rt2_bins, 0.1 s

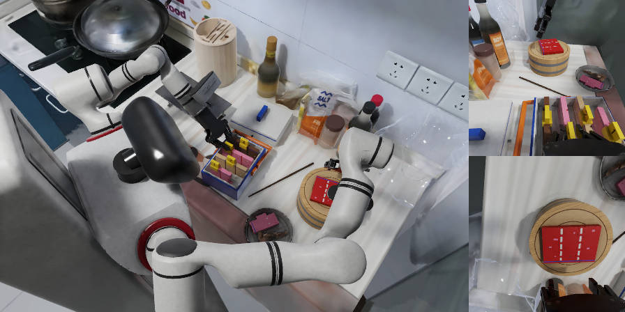R 503 -135 150, 32 25 -91, -63 78 0, 63. L 290 130 106, 33 -62 -71, -88 -47 0, 21. Camera 9 -397 978, 27 46 -84, 86 -50 0

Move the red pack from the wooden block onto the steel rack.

0 131 132 120 128 128 128 0 127 130 142 128 128 128 166
